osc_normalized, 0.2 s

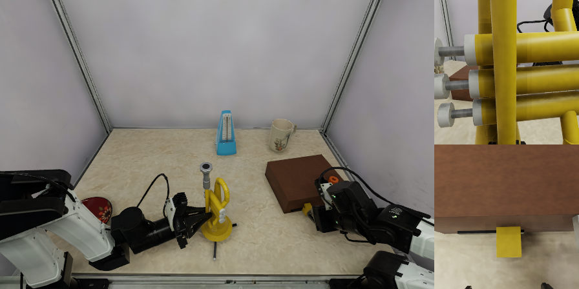R 198 -313 68, 63 12 -77, 19 -98 -1, 45. L 142 36 158, 38 -92 6, -92 -38 0, 10. Camera -170 7 659, 77 0 -64, 0 -100 0

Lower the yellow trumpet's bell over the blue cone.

[0.000, 0.000, 0.000, 0.000, 0.000, 0.000, 0.03, 0.002, 0.000, 0.000, 0.000, 0.000, 0.000, 1.00]
